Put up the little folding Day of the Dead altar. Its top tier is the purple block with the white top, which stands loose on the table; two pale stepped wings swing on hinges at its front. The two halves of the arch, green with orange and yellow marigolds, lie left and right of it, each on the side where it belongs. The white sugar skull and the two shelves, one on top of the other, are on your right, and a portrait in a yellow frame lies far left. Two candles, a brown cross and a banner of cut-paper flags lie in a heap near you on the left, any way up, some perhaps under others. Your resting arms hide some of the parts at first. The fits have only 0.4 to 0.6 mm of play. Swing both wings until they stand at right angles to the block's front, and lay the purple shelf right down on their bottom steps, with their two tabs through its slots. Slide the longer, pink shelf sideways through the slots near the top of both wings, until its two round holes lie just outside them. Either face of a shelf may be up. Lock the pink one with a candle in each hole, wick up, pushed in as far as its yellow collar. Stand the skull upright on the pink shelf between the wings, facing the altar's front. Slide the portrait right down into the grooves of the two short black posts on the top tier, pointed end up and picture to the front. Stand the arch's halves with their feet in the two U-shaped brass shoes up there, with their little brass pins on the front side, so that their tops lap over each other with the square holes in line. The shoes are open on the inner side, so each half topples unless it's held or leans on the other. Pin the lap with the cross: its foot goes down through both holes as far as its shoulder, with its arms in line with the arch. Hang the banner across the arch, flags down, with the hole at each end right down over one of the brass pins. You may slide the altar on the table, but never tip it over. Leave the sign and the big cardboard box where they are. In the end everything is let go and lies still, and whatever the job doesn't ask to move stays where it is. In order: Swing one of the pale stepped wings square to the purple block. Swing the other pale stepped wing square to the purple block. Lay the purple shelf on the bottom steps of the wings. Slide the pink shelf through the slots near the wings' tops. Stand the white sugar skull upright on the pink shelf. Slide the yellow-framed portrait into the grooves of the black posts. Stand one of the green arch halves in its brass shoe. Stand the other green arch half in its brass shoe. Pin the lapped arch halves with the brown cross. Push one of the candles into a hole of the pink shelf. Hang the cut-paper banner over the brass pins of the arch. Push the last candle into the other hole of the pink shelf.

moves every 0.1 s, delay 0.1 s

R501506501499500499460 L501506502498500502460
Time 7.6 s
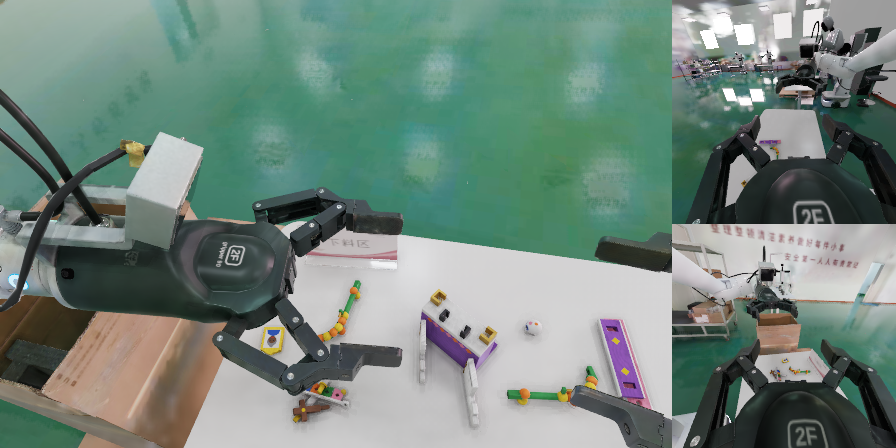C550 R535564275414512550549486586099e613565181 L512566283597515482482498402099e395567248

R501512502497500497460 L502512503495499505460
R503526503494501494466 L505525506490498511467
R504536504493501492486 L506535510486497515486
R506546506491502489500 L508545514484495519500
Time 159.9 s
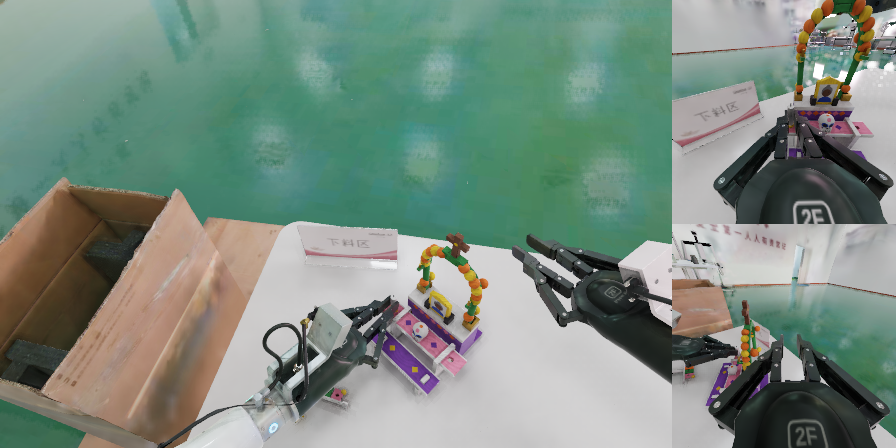C550 R558623329454517587586484549023e594582199 L510662331574527562565495424010e424600227

L502503498500500499514
L502501499500500499514
L502501499500500500512
L503496500
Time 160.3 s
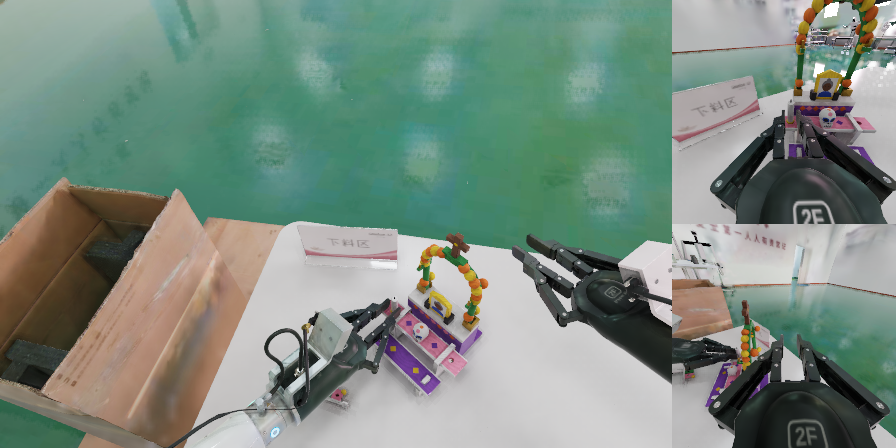C550 R558623329454517587586484549023e594582199 L510663330574528562565494425021e426601228

L502497500
hold
hold
L501498500
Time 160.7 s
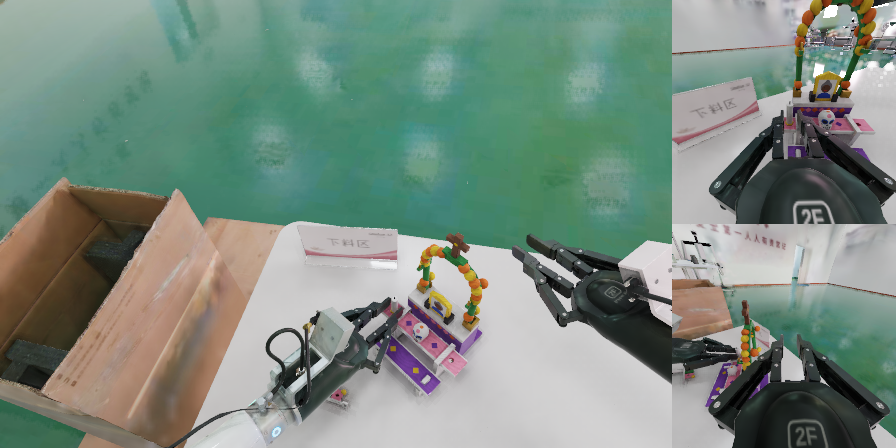C550 R558623329454517587586484549023e594582199 L511663330574527562565494424023e426601227

hold
hold
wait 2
L495499496
L491497492
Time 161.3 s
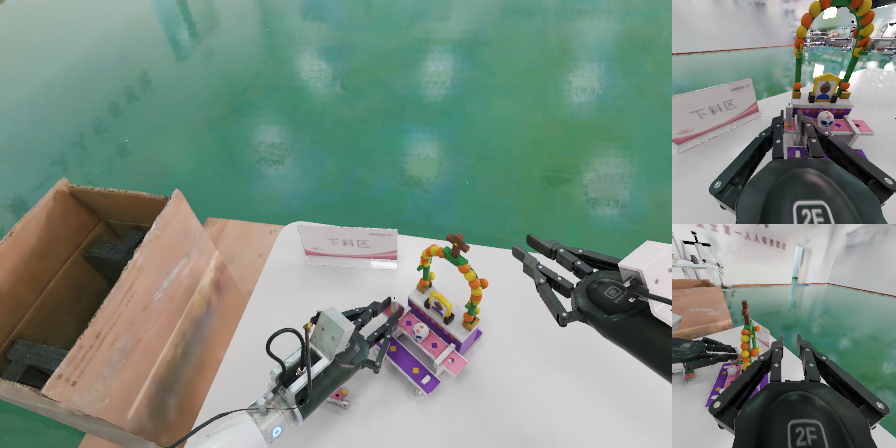C550 R558623329454517587586484549023e594582199 L511662330574527562565494424023e423600227

L481499484494503499540
L474500477489506498540
L471505480480511499540
L475510483473514499540
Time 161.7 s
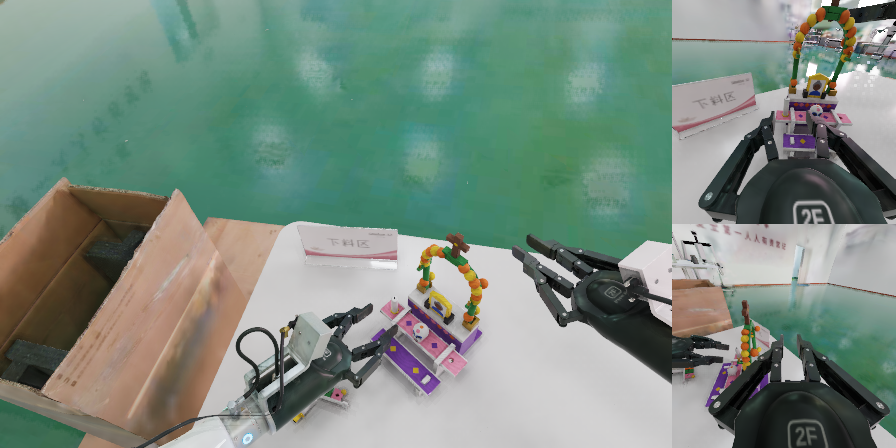C550 R558623329454517587586484549023e594582199 L504663320580534549558476422064e412593231

L475505492473513504534
L478504491473512508521
L479503491474510514508
L479503492475508518500
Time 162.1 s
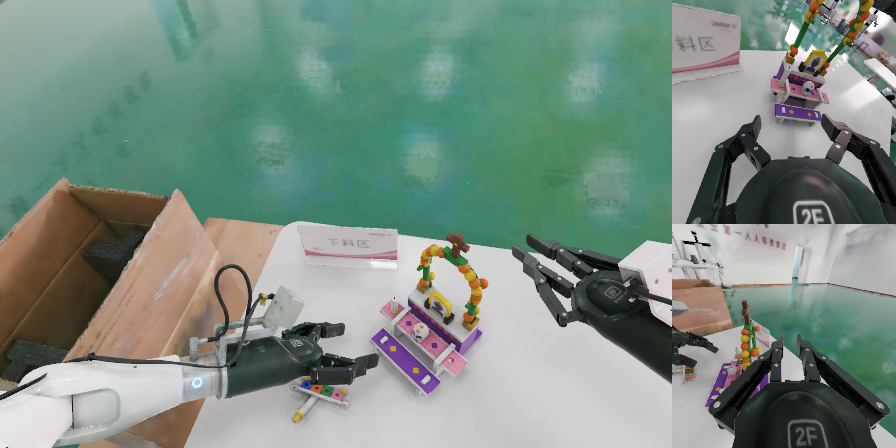C550 R558623329454517587586484549023e594582199 L496666315582553520549450429098e405576249

L480503493478505522500
L481504493481504526500
L484502493486502528500
L485502493489500529500
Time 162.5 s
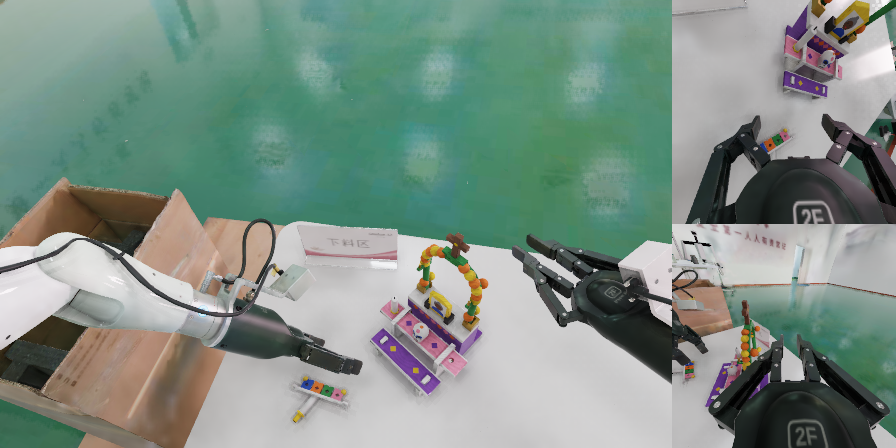C550 R558623329454517587586484549023e594582199 L487669310560579494565447446098e413554268

L485502494493496529500
L485502494496493529500
L486502494499491526500e556470515
L489502496500491523500e557482508
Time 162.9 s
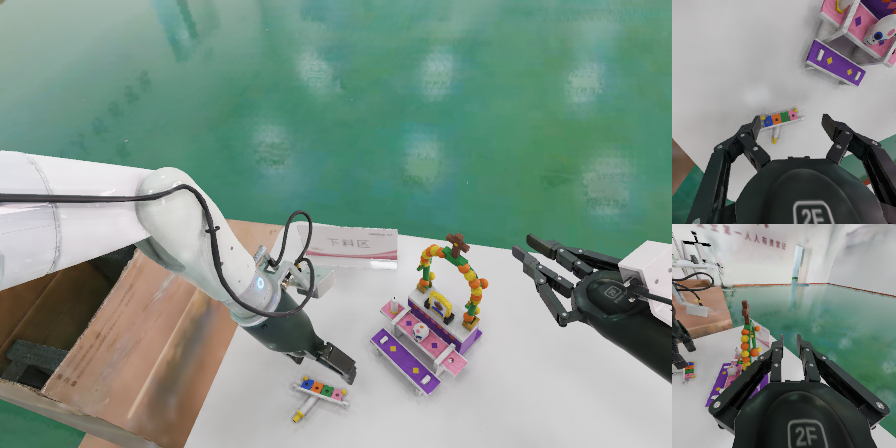C550 R558623329454517587586484549023e594582199 L480671306525596489588472460098e433537279

L491502496500494516500
L495500497501497510500
L496499500501498505500
hold
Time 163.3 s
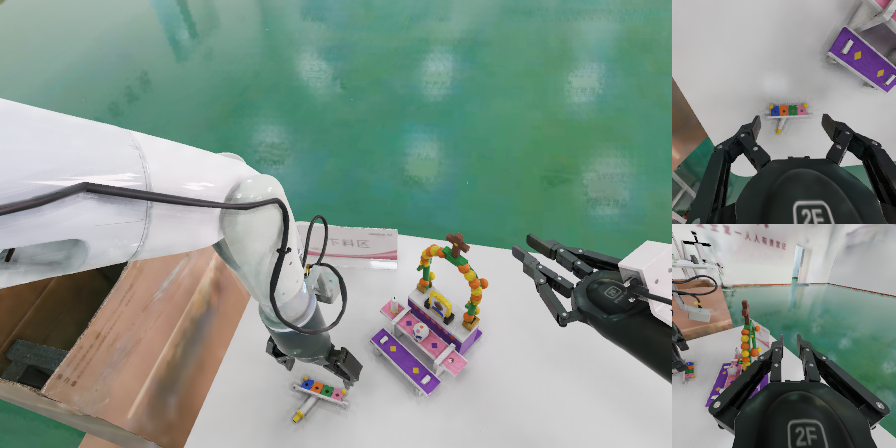C550 R558623329454517587586484549023e594582199 L477671304506599490594491468098e448533280

L499499502
L499499502
hold
hold
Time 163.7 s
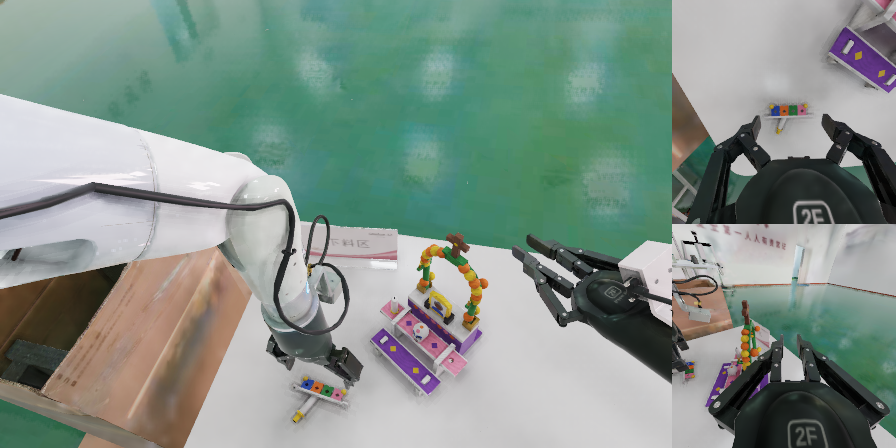C550 R558623329454517587586484549023e594582199 L477671304505599491595492469098e449533280

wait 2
L500512500501500501500
L500525499
L499530496501502501500
L499528497
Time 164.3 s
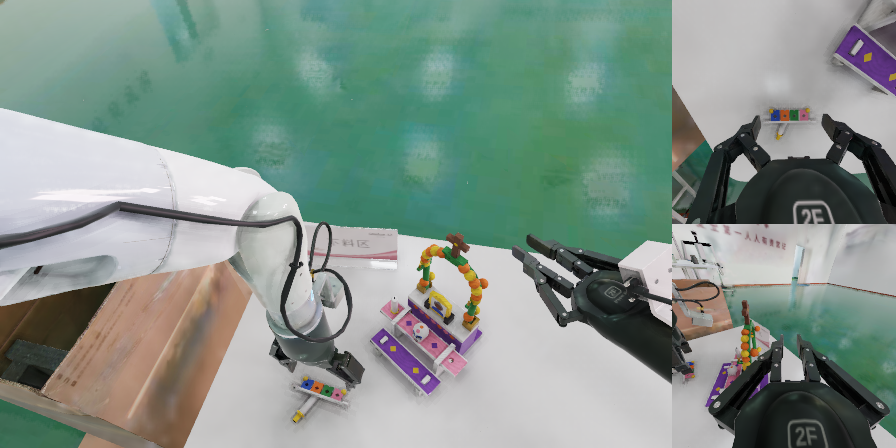C550 R558623329454517587586484549023e594582199 L477678304504600492595493468098e451537280

L500521499
L500515498
L501507499
L502503499e497506499
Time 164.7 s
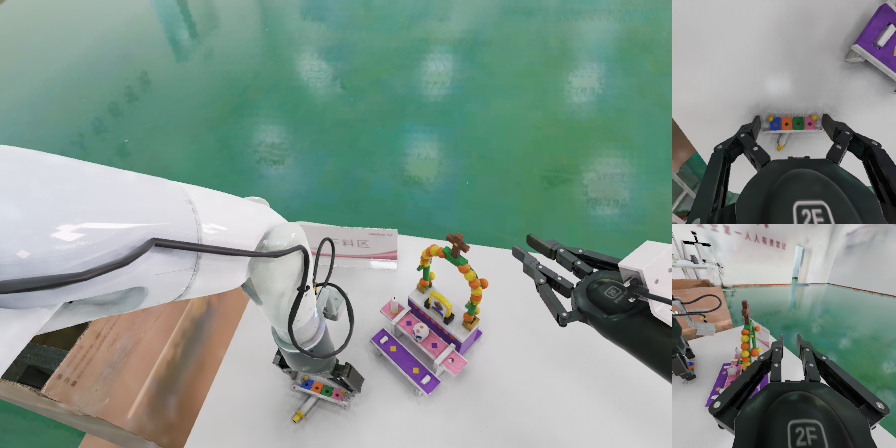C550 R558623329454517587586484549023e594582199 L476684304504600493595494468098e452543279

L502501499500500500464e496504500
L498501498500500501464
L498501498500500501473
L499502498500500500483
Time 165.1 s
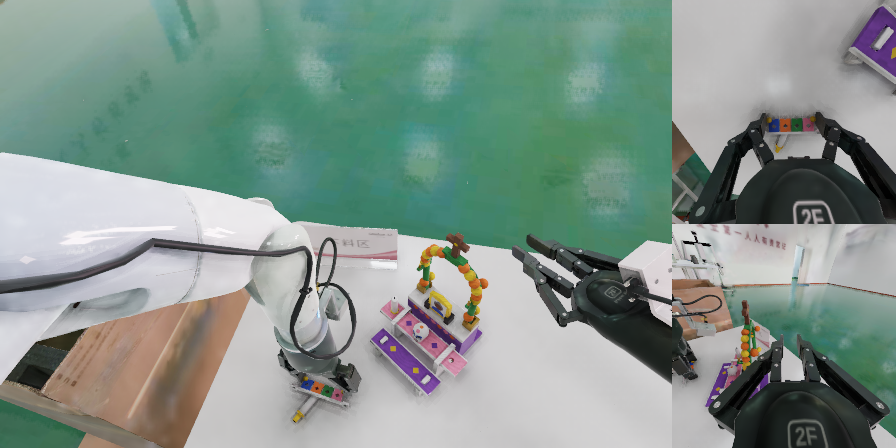C550 R558623329454517587586484549023e594582199 L477684305504600493595494468081e452544279

L499502498500500500483
L499501498500500500483
L499501498
L499502498
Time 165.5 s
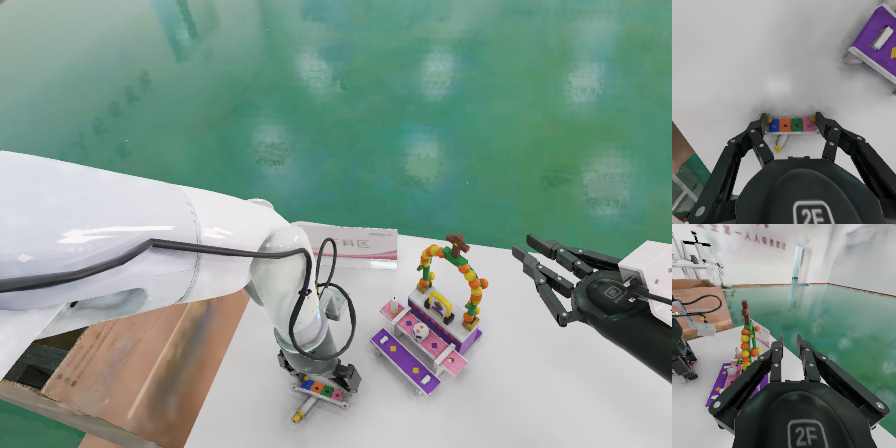C550 R558623329454517587586484549023e594582199 L477684305504600493595494468081e452543279

L499502498
L499501498
L499501498
L499501499
L499501499
L499501498
L499501498
L499495499
L499489499
L495481507501508497490
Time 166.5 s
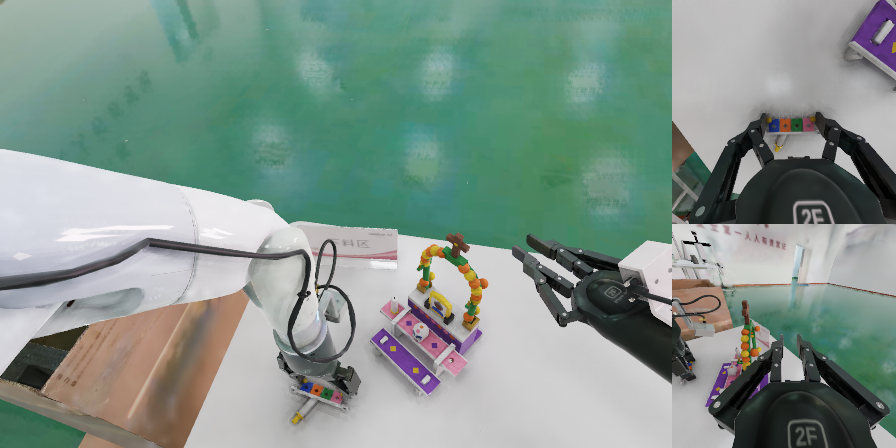C550 R558623329454517587586484549023e594582199 L477683303504600493595494468081e450542279

L491477514503515494490
L482484524508521489490
L478492529512526485490
L470497532519522485490
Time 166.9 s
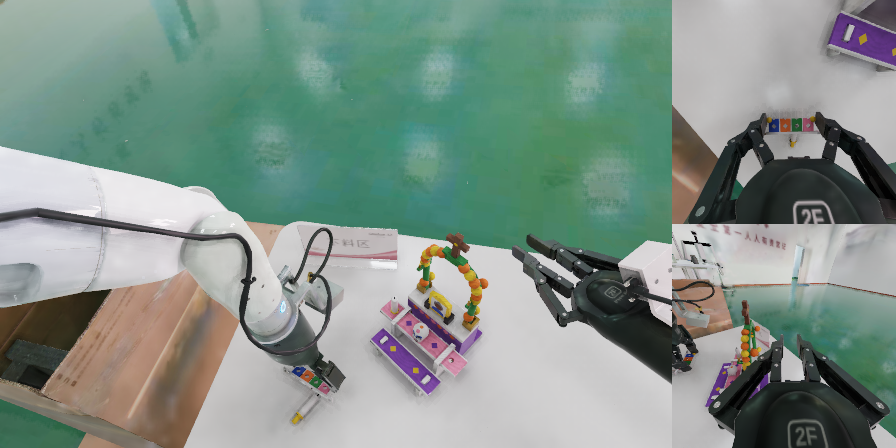C550 R558623329454517587586484549023e594582199 L473677309514599497580487442081e434538278

L469498533524517484490e411518461
L477508520517510490490e443524468
L482517512508500496490
L499514504503500498490
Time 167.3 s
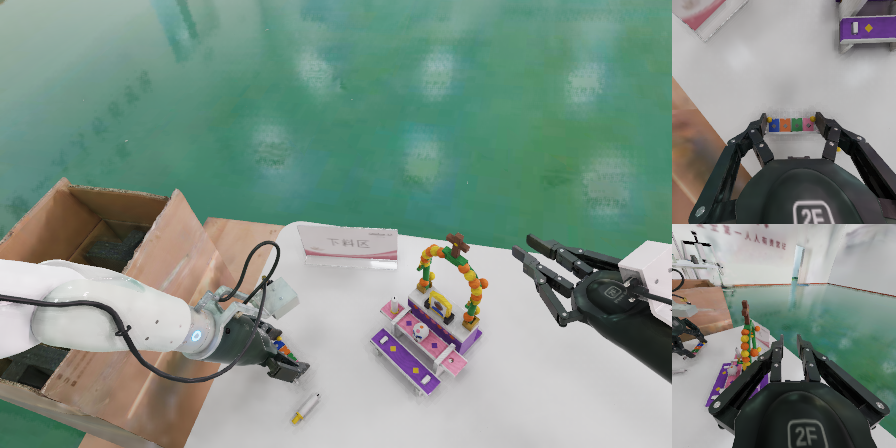C550 R558623329454517587586484549023e594582199 L463680319532593516563492423081e407544268

L500508503
L501502502
L502500502
L502499502
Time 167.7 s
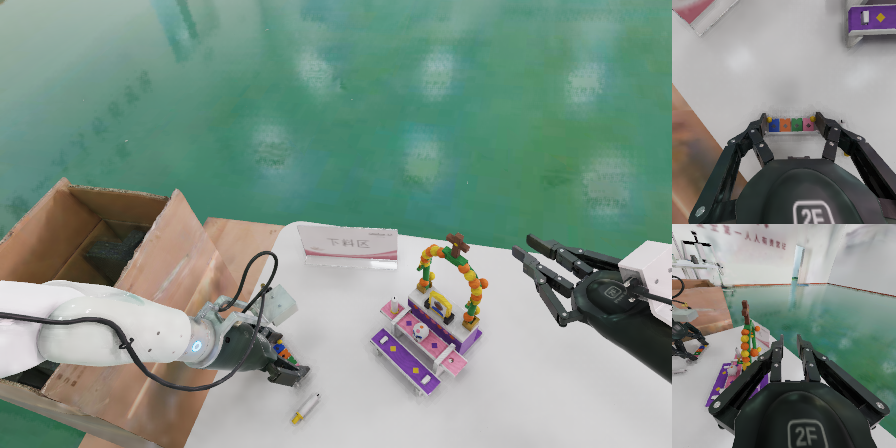C550 R558623329454517587586484549023e594582199 L463682320533593517564492424081e407548267

L501499502
L501499502
L501499502
L501499502
L501499502
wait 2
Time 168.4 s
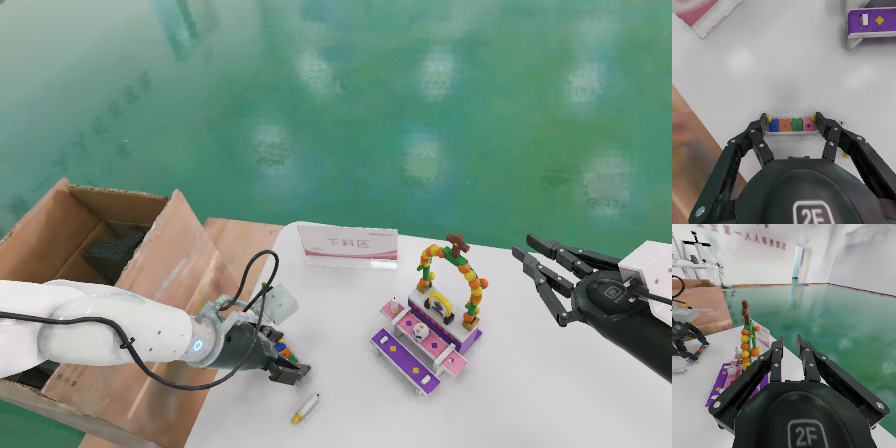C550 R558623329454517587586484549023e594582199 L463682320533593518564492424081e407548267

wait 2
L500502499
L499504499
L500504499
L500503500
L501502501500500500517
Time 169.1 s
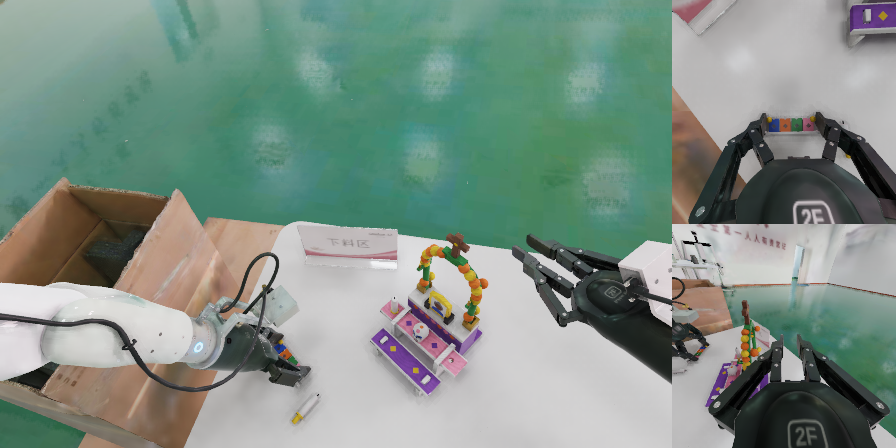C550 R558623329454517587586484549023e594582199 L463683320533593518564492423081e407549267

L500502499500500500517
L500501498500501500514
hold
hold
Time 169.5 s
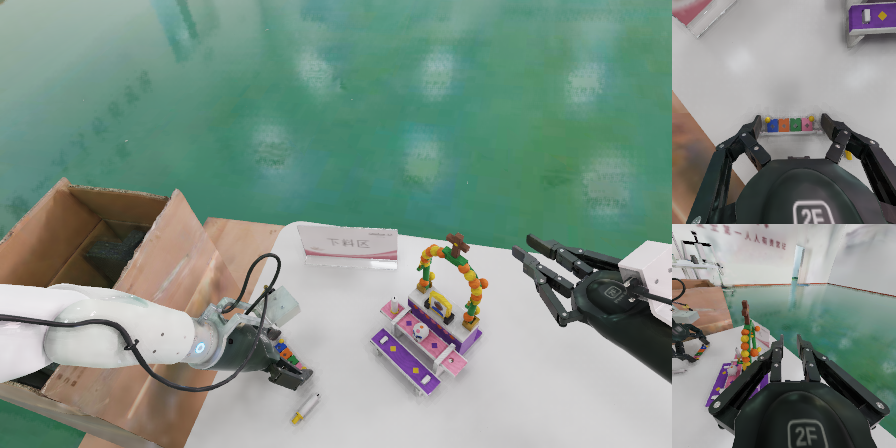C550 R558623329454517587586484549023e594582199 L464683320533593518563492423096e407549267

hold
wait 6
R500496495 L498495499
R500493490500499499500 L496490497
R501489476500498497500 L494480496501506503460
